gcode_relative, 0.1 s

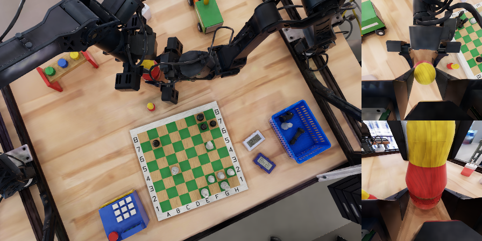R 127 4 25, 47 80 -37, 86 -51 -1, 58. L 128 6 97, -21 -36 -91, -87 49 0, 40. Camera -115 16 704, 10 -5 -99, -42 -91 0

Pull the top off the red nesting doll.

T1 G91 G1 X0.0 Y0.0 Z0.0 A0.0 B0.0 C0.0 S43.6
T2 G91 G1 X-0.1 Y1.6 Z12.4 A0.0 B0.0 C0.0 S26.2
